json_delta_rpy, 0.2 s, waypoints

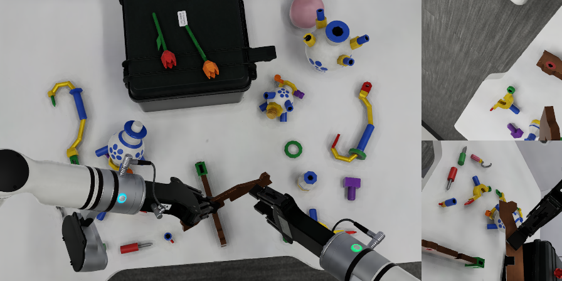R 281 -56 186, 59 60 -54, 50 25 83, 32. L 284 22 151, -5 -78 -62, 73 39 -56, 7. Camera 160 27 977, 27 -1 -96, -5 -100 0

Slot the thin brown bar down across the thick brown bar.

{"right": {"position": {"x": 12.4, "y": -4.5, "z": -14.7}, "rotation": {"roll": -1.7, "pitch": -11.0, "yaw": -2.7}, "grip": 0.54}, "left": {"position": {"x": 3.4, "y": 7.7, "z": -22.3}, "rotation": {"roll": 2.2, "pitch": -9.3, "yaw": -3.6}, "grip": 0.00}}
